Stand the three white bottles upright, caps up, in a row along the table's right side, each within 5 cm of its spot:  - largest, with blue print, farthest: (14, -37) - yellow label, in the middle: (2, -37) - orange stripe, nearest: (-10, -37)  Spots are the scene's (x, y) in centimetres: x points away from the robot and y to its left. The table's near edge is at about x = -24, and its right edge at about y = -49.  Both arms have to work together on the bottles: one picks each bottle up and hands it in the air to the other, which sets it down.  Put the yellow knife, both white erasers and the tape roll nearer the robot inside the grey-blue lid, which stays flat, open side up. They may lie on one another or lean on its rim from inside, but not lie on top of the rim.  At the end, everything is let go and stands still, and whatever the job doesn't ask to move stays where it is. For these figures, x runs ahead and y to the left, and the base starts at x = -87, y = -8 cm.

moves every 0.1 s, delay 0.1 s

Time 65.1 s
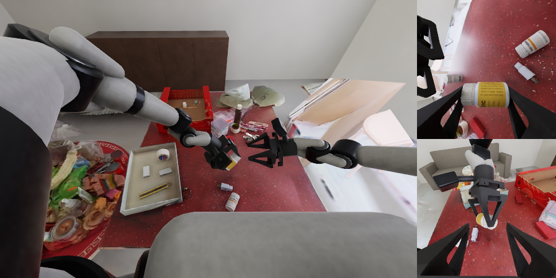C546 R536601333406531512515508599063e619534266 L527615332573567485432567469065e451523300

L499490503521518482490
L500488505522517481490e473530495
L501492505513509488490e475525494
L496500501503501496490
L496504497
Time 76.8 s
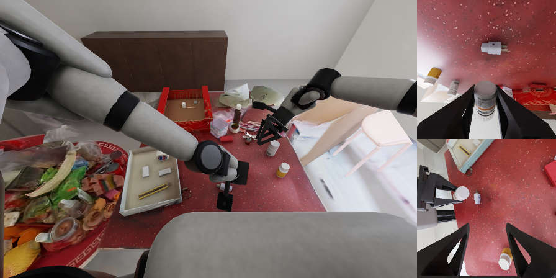C546 R546602347443577471525550583062e606528287 L522617323518587547403507525033e447513294

R450485513486499497500 L496493540516490485490e485523501
R457491511489500497500 L496495533513492487490e486525502
R468499505493500498500 L498497523509495490490
R477505500497499499500 L500495520508496492490
R490505499 L501496510504498496490
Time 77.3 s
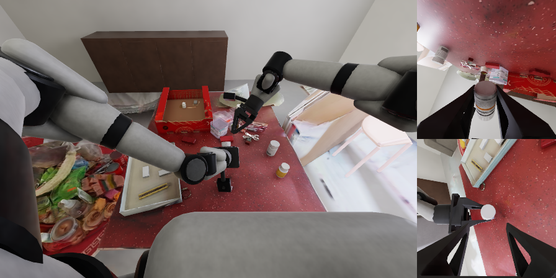C546 R523596350446571455526566571062e588530302 L520613342527566570404525514033e442522294

R499504502 L502499502
R501503503 L503499498
R501503503 L503499498
R502503503 L502499499
R502504503 L502499499
R502504503 L503499499
R502503503 L502499499
R502503503 L502499499
R502503503 L502499498
R502503503 L502499498
R501503503 L502499498
R501503503 L502499499
R502503503 L502499499
R502503503 L502499499
R502503502 L502499499
R501502502
R501502502
R495512499
R491521497499500499500
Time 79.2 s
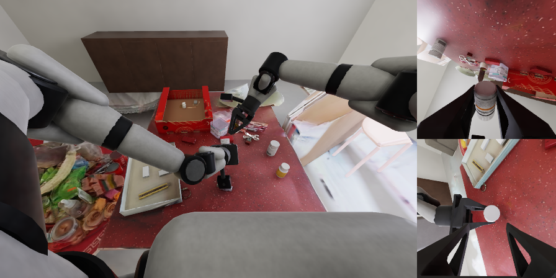C546 R523598350446571455527565571062e586532303 L520613343527565572404525513033e442523294

R488524494
R486520492
R490515494
R491511494
R494506496501499501460
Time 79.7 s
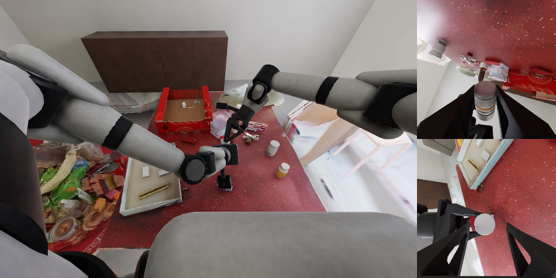C546 R519606348446571454528566570062e585536304 L520613343527565571404525513033e442523294

R496503498501499501460
R498501500501500500460
R500502502501500499466
R500502502501500500467
R500502502501500500467
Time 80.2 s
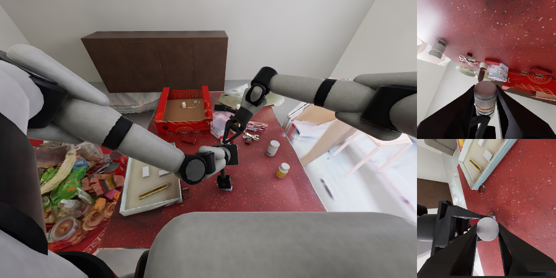C546 R518606347446570453527567569033e586537304 L520613343527565571404525513033e442523294

R500502502
R500502502
R500502501
R500502501
R500502501
R500502502
R500502502
R500502501
R500502501
R500501501
R500501501
R500502502
R500502502
R500502501
R500502501
hold
R500501501
R500501501
R506497502 L500500500500500500524
R513493503502500499490 L500500500500500500524
R530497491508500501490 L496495494500500500522
R543501478514499503490 L487491491501499501505
R555509468517501504490 L481484484
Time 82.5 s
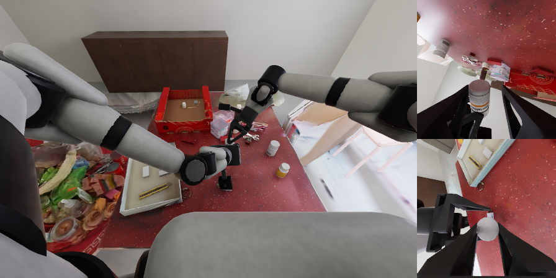C546 R523604344445572458523562575033e593535299 L522611340530564571405527515055e441522293

R566519465517503502490 L471483484500497502500e476483471
R575521464516505500490 L462484492501494504500e474484468
R566516463517503502490 L469486490501496503500
R555509464519500503490 L483489486
R557509465519500502490 L486491491
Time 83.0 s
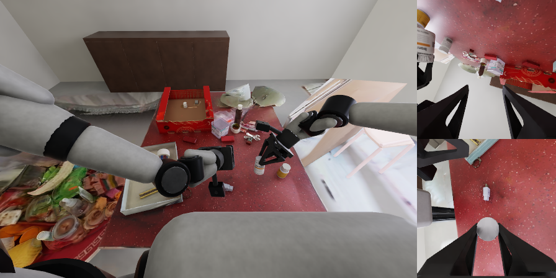C546 R550610327440577481519537591033e616525270 L514602331529564571405527515057e433515282

R561513463518501501490 L490496498
R557512463518501501490 L494500499e492504493
R547519469516501501490 L496502501e492507496
R540528474514501501490 L494504501
R526534484510500501490 L494504501499498502500
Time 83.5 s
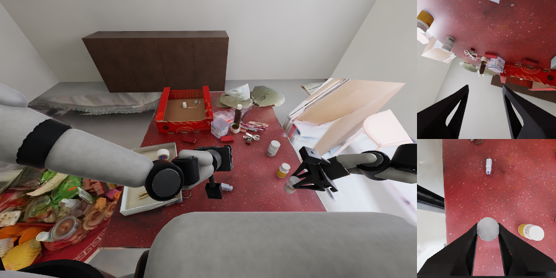C546 R576619310437577508517504598033e619515248 L512600329530563571405527516057e430514277

R513535489505500501490 L495503501
R503529497 L495503501
R497522500 L495503501
R497515502 L495503501e495506497
R499511503 L495503502e494507497
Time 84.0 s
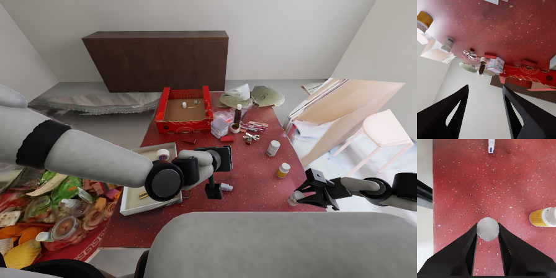C546 R580632306436576510518501598033e620521252 L512599329530563572405526516057e429514277

R499506503 L494504501
R500502502 L494504500
R500500503 L495503501
R501500503 L495503501
R501500503 L495503501
R501499503 L495503501
R500499503 L495503502
R500499503 L495503501
R500499503 L495503501
R500499503 L495503501
R500500502 L495503501
